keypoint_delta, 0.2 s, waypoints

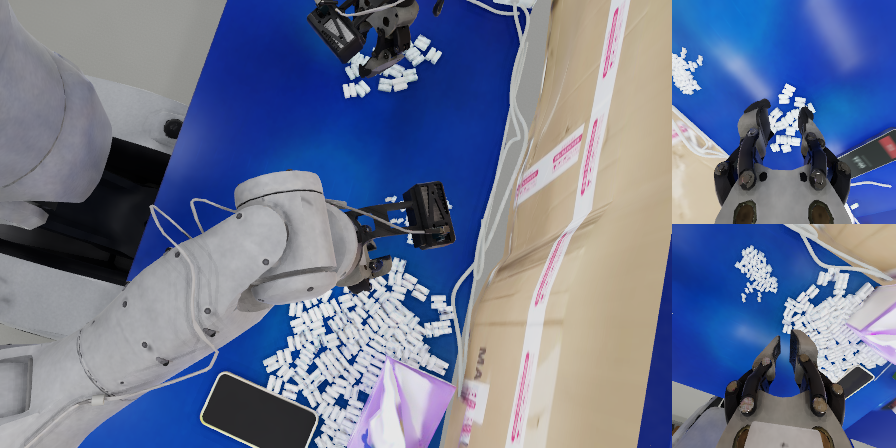R 43 687 99, 36 93 8, 21 0 -98, 12. L 42 713 386, -27 91 -32, -60 10 79, 36. Camera 790, 0 98 20, 100 0 0

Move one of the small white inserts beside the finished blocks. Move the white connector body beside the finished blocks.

R515529546495502496493503505 L493514476501503530479509526
